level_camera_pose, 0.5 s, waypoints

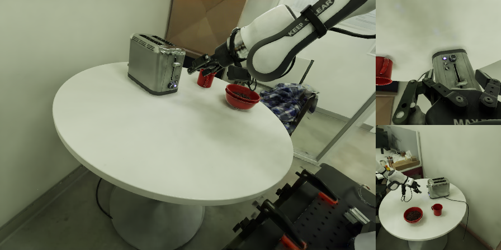R 82 222 685, -56 74 36, -69 -17 -70, 87. Camera 356, 13 55 82, 97 -23 0
R521556421444574536431483430087

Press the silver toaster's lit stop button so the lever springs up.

done
